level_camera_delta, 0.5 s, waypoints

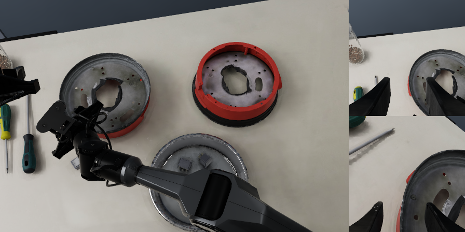R -295 780 363, -50 61 61, 63 -23 74, 44. L -337 542 352, 0 61 79, 100 -1 1, 38. Camera 852, -4 90 43, 100 4 0

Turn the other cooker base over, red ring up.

R502512502498500498496 L499500499500499500501
